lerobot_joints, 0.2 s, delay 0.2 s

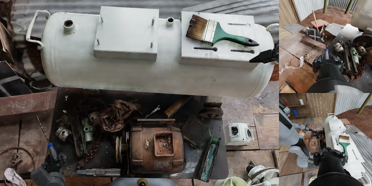R joints -110 -14 90 92 50 -27 -88, 415 -292 476, 11 66 -74, 99 -17 0, 0. L joints 126 -74 -39 -127 -47 16 -34, 243 380 18, 63 31 -72, 52 -85 9, 43. Camera 102 17 1013, 38 0 -92, -1 -100 0
{"right_j1.pos": -109.7, "right_j2.pos": -14.2, "right_j3.pos": 90.3, "right_j4.pos": 91.7, "right_j5.pos": 49.6, "right_j6.pos": -26.7, "right_j7.pos": -87.5, "right_grip.pos": 0, "left_j1.pos": 125.8, "left_j2.pos": -74.0, "left_j3.pos": -38.8, "left_j4.pos": -126.9, "left_j5.pos": -47.3, "left_j6.pos": 15.8, "left_j7.pos": -33.7, "left_grip.pos": 43}

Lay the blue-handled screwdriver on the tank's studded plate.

{"right_j1.pos": -109.7, "right_j2.pos": -14.2, "right_j3.pos": 90.3, "right_j4.pos": 91.7, "right_j5.pos": 49.6, "right_j6.pos": -26.7, "right_j7.pos": -87.5, "right_grip.pos": 0, "left_j1.pos": 125.3, "left_j2.pos": -74.0, "left_j3.pos": -38.2, "left_j4.pos": -126.4, "left_j5.pos": -47.0, "left_j6.pos": 15.3, "left_j7.pos": -34.2, "left_grip.pos": 0}
